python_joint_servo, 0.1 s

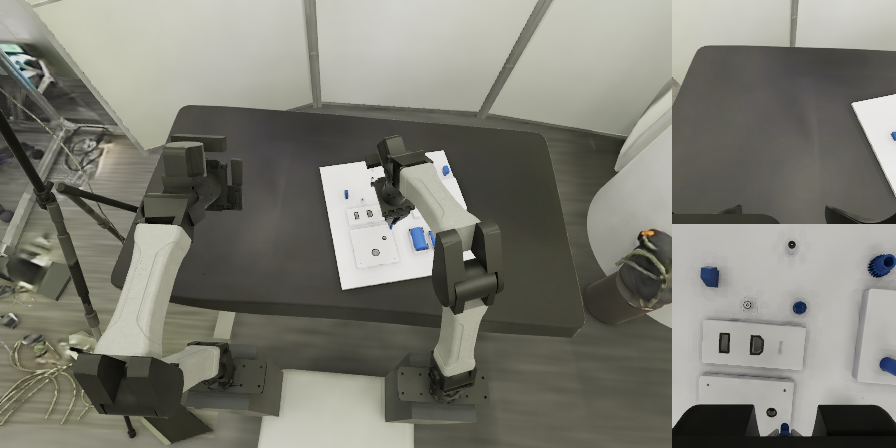R joints 17 114 92 -55 0 0, 372 -135 80, 23 6 -97, 29 -96 1, 9. L joints 0 72 71 -41 0 1, 337 250 233, 75 0 -66, -1 -100 -1, 73. Camera -95 -15 934, 47 2 -88, 5 -100 0
right.servo_j([0.303, 1.981, 1.612, -0.966, 0.007, 0.003])
right.gripper.move(0.009)
left.servo_j([0.000, 1.255, 1.246, -0.715, -0.005, 0.009])
left.gripper.move(0.073)

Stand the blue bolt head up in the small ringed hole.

right.servo_j([0.333, 1.923, 1.505, -0.889, 0.006, 0.009])
right.gripper.move(0.000)
